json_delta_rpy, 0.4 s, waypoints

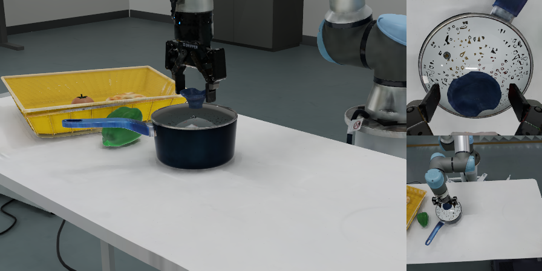R 547 171 126, 0 0 -100, 47 -88 0, 86. Camera 835 1411 479, -23 -92 -32, -97 24 -1

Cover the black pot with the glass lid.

{"arm": {"position": {"x": 0.4, "y": 0.3, "z": 59.3}, "rotation": {"roll": 0.0, "pitch": 0.0, "yaw": -0.1}}}
